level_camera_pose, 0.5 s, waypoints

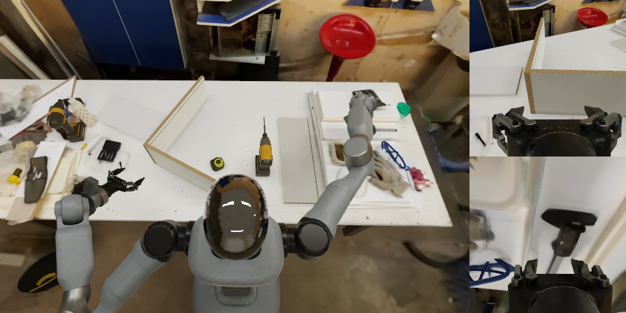R 719 1142 770, 55 82 12, -20 -1 98, 58. L -440 1001 457, 36 58 73, 90 0 -44, 102. Camera 1230, -1 88 47, 100 1 0
R680786442555582512480499598058 L390750364536558573590500456102

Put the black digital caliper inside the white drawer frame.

R667766447556582512473504596017
